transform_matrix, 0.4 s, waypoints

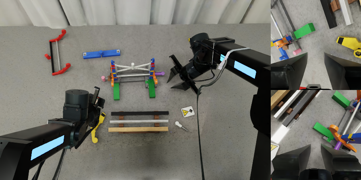R 430 -129 91, -2 50 -87, 84 48 25, 21. L 369 146 88, 51 -25 -82, -71 41 -57, 29. Camera 148 36 761, 37 -4 -93, -9 -100 0
right matrix: -0.544 0.839 -0.023 0.430 0.721 0.482 0.498 -0.129 0.429 0.254 -0.867 0.091; gripper: 0.021
left matrix: -0.476 -0.713 0.514 0.369 -0.879 0.406 -0.251 0.146 -0.030 -0.572 -0.820 0.088; gripper: 0.029

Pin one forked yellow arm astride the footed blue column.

right matrix: -0.846 0.497 -0.193 0.382 0.409 0.838 0.362 -0.135 0.342 0.227 -0.912 0.090; gripper: 0.025
left matrix: -0.664 -0.672 0.328 0.288 -0.707 0.707 0.017 0.165 -0.243 -0.221 -0.944 0.073; gripper: 0.034
